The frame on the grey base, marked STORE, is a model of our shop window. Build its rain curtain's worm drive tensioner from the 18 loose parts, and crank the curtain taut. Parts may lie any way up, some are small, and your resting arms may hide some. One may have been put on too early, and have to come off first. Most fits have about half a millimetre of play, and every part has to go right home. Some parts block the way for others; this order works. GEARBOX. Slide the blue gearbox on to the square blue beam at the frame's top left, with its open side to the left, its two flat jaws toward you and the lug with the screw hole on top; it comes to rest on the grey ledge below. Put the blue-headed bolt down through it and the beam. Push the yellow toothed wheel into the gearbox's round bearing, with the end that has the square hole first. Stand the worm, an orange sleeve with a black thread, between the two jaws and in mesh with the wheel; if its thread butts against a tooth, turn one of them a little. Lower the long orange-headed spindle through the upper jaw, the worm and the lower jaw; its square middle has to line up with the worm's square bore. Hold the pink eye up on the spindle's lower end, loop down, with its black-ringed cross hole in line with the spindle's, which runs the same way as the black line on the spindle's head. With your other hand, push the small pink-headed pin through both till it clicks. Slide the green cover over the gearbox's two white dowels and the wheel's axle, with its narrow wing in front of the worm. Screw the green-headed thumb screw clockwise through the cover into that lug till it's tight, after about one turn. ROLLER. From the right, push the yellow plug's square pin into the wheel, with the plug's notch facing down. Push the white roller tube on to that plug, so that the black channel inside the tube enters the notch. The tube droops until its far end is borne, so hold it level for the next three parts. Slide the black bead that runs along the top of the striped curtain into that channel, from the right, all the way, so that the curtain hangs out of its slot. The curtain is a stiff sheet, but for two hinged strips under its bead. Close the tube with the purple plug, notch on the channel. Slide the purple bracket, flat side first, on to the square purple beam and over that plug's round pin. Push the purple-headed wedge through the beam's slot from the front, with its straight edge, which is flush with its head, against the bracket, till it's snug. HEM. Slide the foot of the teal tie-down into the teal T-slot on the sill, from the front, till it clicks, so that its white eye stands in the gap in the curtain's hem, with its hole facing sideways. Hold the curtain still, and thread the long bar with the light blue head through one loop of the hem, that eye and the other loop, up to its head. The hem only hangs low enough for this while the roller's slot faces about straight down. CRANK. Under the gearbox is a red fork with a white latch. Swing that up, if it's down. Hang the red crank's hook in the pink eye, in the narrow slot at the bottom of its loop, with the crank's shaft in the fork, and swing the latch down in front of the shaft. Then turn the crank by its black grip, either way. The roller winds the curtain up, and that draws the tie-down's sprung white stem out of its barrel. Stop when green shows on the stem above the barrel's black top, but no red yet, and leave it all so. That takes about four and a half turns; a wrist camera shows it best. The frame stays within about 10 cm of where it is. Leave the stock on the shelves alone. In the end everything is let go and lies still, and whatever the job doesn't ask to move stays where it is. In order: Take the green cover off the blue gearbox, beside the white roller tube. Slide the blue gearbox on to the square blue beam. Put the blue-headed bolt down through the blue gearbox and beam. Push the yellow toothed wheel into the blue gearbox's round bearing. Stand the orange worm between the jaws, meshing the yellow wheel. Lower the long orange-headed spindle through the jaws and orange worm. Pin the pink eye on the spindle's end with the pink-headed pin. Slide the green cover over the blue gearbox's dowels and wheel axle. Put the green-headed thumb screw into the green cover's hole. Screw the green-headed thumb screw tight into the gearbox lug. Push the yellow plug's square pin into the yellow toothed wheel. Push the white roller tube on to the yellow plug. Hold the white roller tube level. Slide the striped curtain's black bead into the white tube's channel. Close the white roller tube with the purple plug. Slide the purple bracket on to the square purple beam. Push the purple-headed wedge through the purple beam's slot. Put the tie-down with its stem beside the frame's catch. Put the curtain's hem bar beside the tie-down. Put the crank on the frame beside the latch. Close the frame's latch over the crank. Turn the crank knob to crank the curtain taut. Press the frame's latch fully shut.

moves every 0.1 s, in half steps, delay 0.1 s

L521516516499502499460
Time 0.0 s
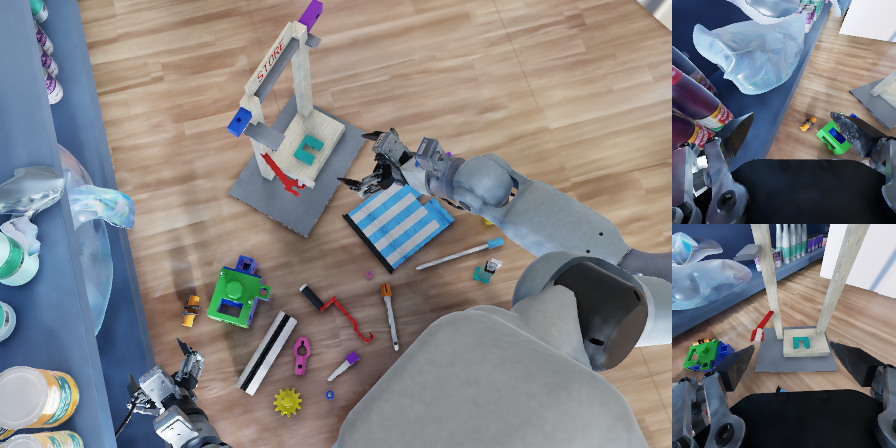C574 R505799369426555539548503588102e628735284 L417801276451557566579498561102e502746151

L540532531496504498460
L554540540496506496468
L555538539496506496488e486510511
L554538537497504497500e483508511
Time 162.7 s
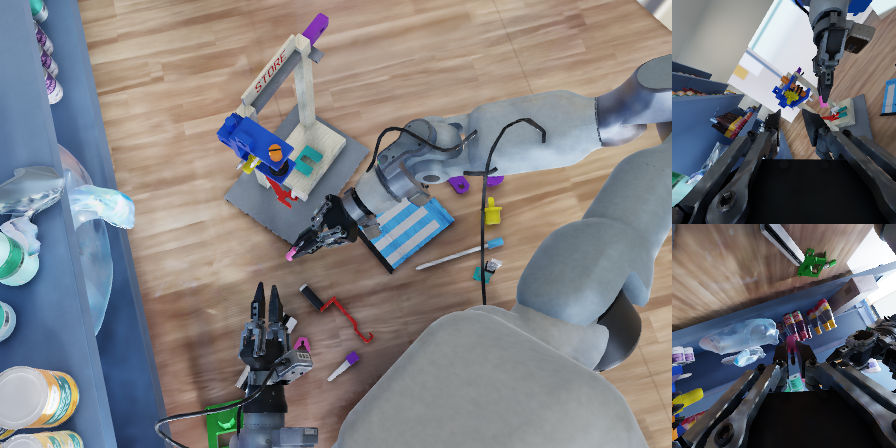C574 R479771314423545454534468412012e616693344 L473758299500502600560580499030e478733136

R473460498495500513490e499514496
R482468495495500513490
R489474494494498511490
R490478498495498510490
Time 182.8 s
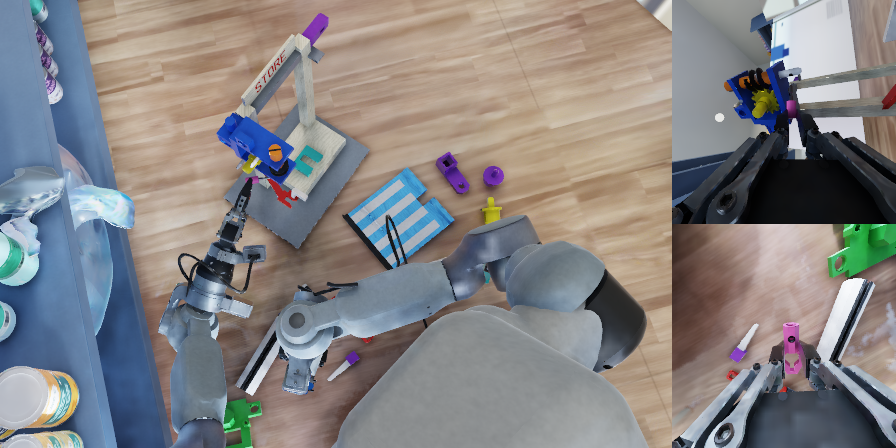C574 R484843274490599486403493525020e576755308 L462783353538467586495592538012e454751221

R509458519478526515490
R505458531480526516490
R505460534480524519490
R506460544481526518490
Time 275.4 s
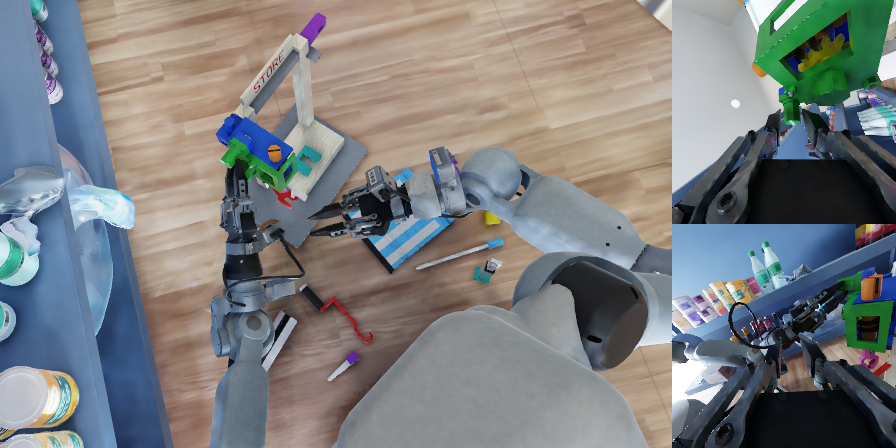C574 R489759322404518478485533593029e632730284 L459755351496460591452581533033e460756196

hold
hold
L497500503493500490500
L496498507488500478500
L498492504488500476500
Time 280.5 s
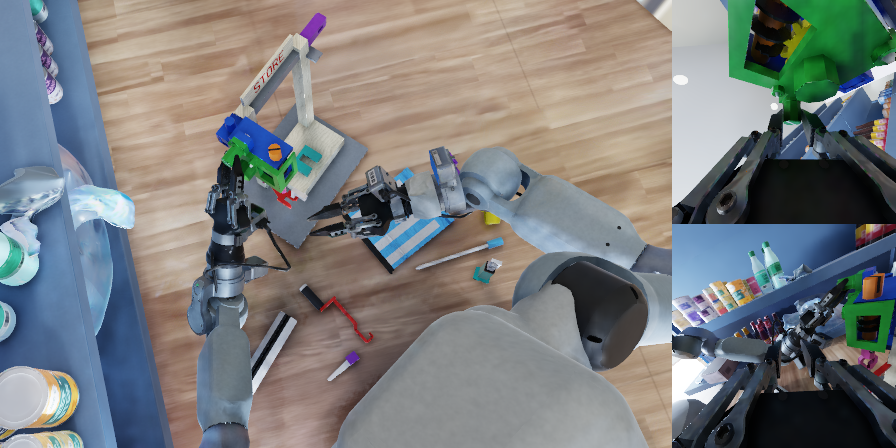C574 R489759322404518478485533593029e632730284 L457751354512437577430549551032e461755217

L507512496
L507514496
L506514495
L506514495
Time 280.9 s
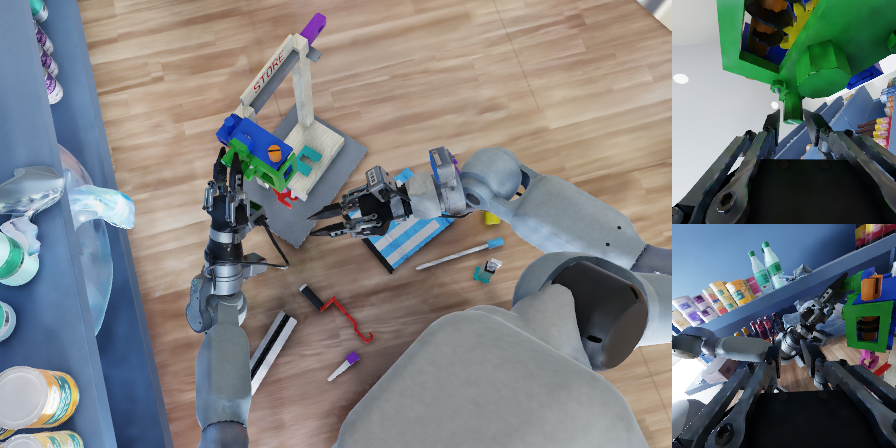C574 R489759322404518478485533593029e632730284 L457751354512437577430549551033e460754217

L504512496
L504508499
L501504499
hold
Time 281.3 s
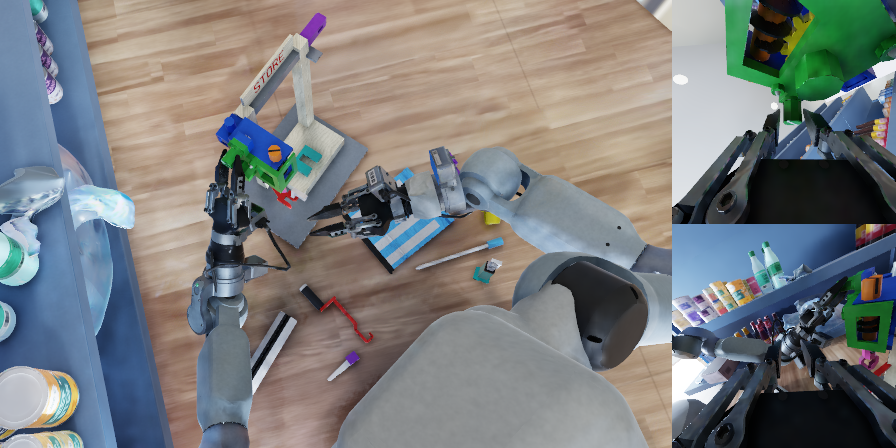C574 R489759322404518478485533593029e632730284 L458753353513438577430550551033e461755217

hold
hold
hold
R515526505496512493534 L499510490
R529552511493524487534 L496518479
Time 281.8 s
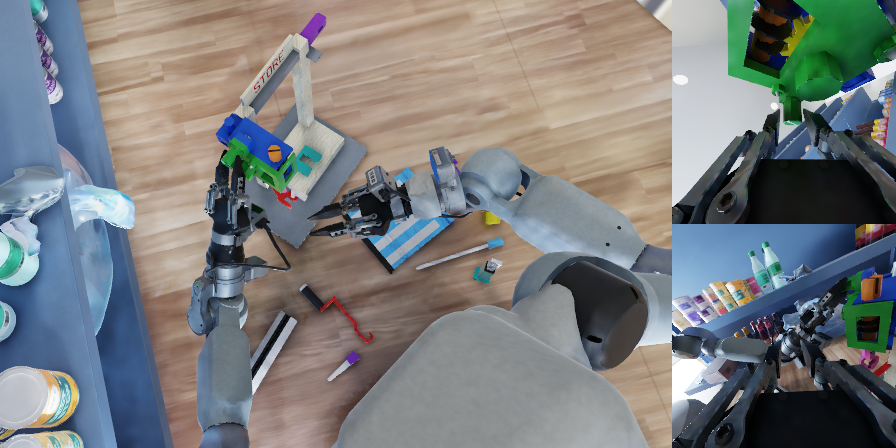C574 R490760323404519481488534593037e632730282 L458753353513438577430549552033e461755216

R528548504492520488524 L492520480
R531544507493518490507 L491520478
R538550514493522487500 L491518476
R534546510492520488500 L489520480
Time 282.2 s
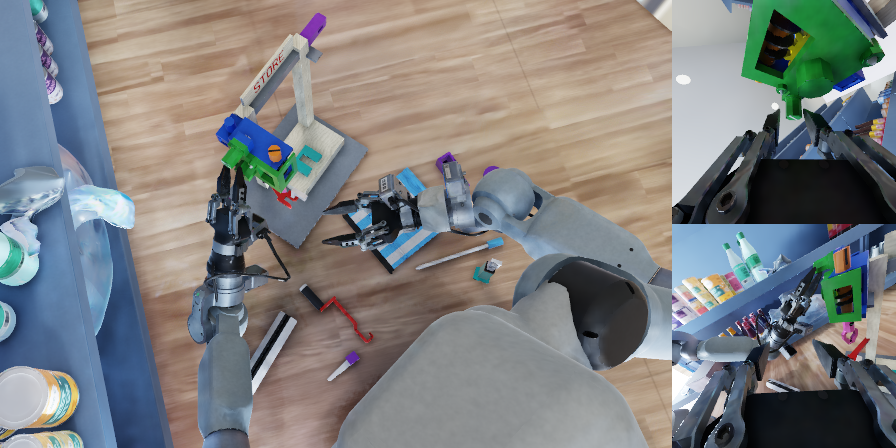C574 R496771325404527495506539592061e635727273 L458757348514438577430549552033e461755214

R535544508492520488500 L489518480
R542550513493522487500 L491518478
R539548510492520488500 L491518478
R541546511492520488500 L492512488
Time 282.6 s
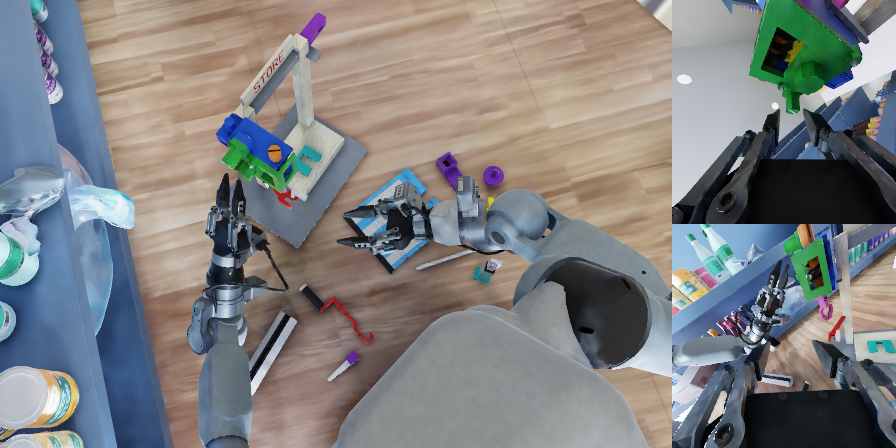C574 R503780327406534507522543588061e636724263 L457760344513438577430550552033e462756212

R546550514492522486500 L492502497e511504498
R546548511491520487500 L494500500e511504500
R546546511492518488500 L493498501
R550550516492520486500
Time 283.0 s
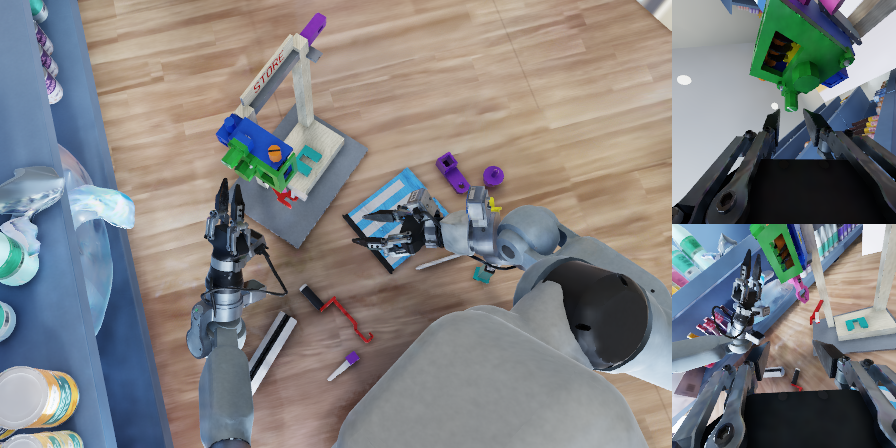C574 R512789329411543517537545581061e636722256 L457761343513438578430550551033e463756212

R552550514492520486500 L496498501
R552546514492520488500
R556550516491522487500
R558550515491520487500
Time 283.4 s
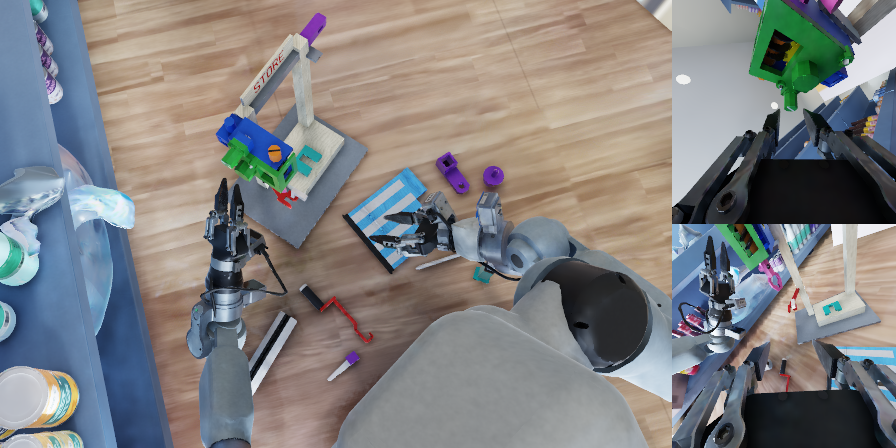C574 R522799333419552527553545572061e635721250 L456761344513438578430550551033e463756212

R558546515492520486500
R562548516492520486500
R560546515492520486500e504488493
R562546516492520486500e507488499
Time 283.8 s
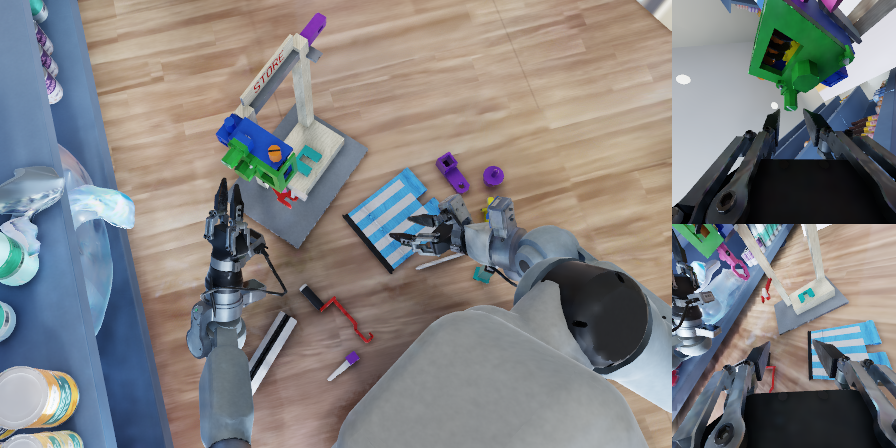C574 R534808336429561535567543561061e634720245 L456761344513438577430550551033e463756212

R560546512492518486500
R560546512492518486500
R563544515493518484500
R565542516493518484500e505494506
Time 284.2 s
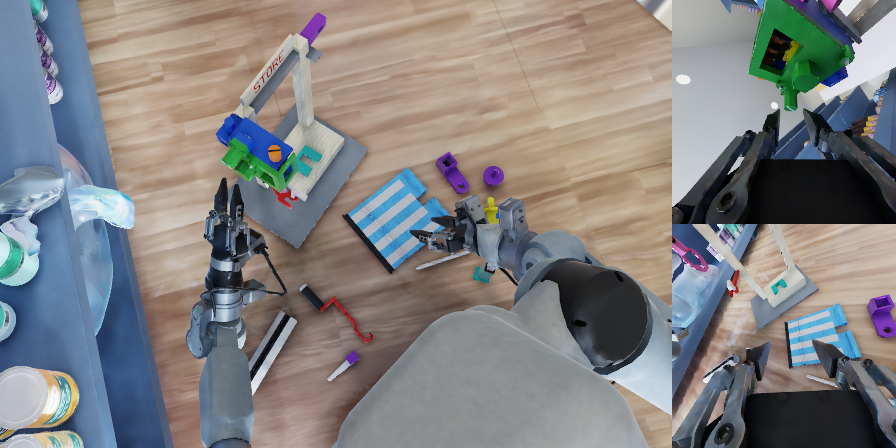C574 R546817339441570539578538550061e634719245 L456761344513438578430550551033e463756212

R563540518493518487500e509494513
R562542513493516484500
R566542512493516484500
R562538516495518486500
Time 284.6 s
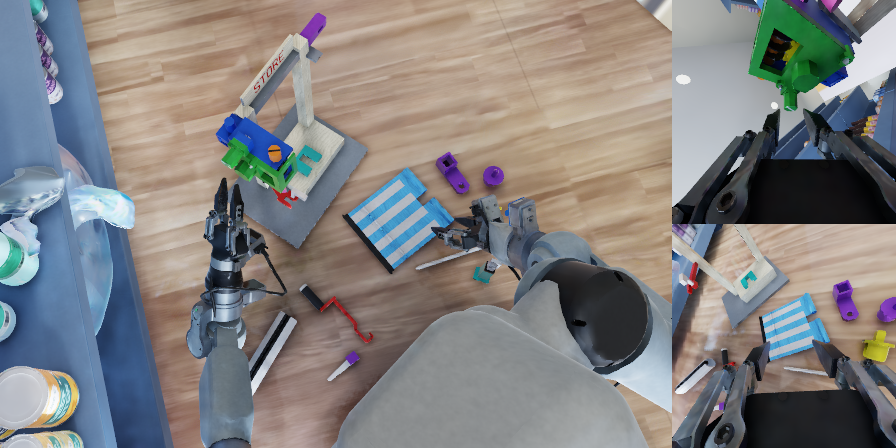C574 R558825342453578542587531538061e635718245 L456761344513438578430550551033e463756212

R566538518495518483500e505500514
R563536515495518483500e509500522
R562536513496514481500 Le510504499
R561538509496516481500 Le510504499
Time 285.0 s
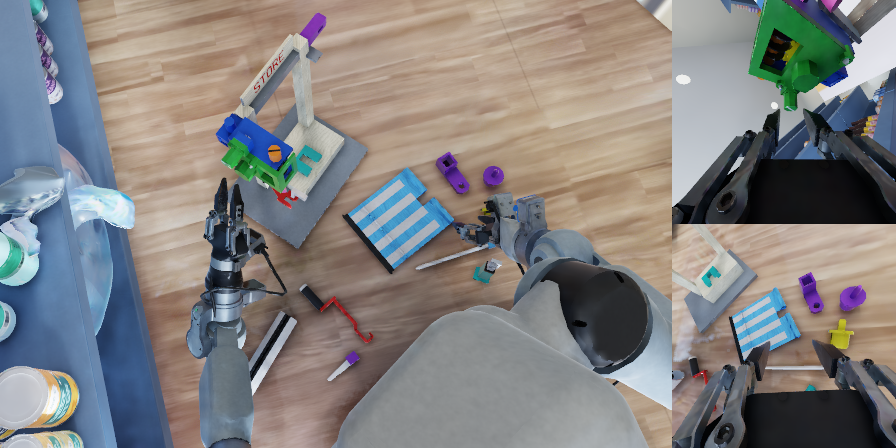C574 R571832345469584545594521526061e634720247 L456760344514438577430549551033e463756212

R555534512498516483500
R548528510498514486500e504506519 L501504499
R535520508498510489500e512498527 L504504499
R528516504498508489500
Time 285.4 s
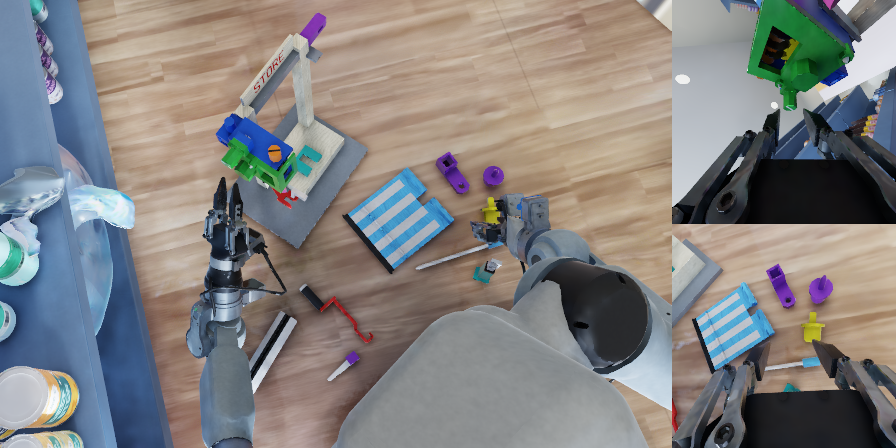C574 R581837348483587546598511517061e633722248 L456761344513438578430550551033e464757212

R523516501499508490500
R518514502500506492500
R516512499499506493500e505500514
R513510499500506494500e508498517
